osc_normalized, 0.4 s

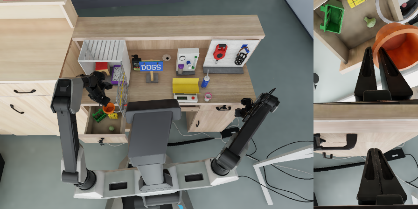R 336 -585 -41, 71 -7 -70, -9 -100 0, 0. L 375 253 113, 0 -5 -100, -56 -83 4, 7. Camera -109 -16 997, 46 -3 -89, -10 -100 -2

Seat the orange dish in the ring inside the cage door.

[0.000, 0.000, 0.000, 0.000, 0.000, 0.000, 1.00, 0.044, -0.087, -0.032, -0.018, 0.013, 0.349, 1.00]
